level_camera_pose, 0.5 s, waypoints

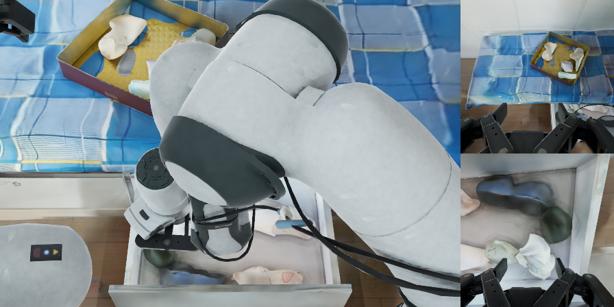R -102 1011 522, 2 97 24, -100 0 7, 85. L -332 508 552, 1 88 48, 100 0 -2, 89. Camera 851, 0 82 57, 100 0 0
R474753380502597524400500507085 L417627388501588548600500498089

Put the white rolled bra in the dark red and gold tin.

R474771386501597526400499508085
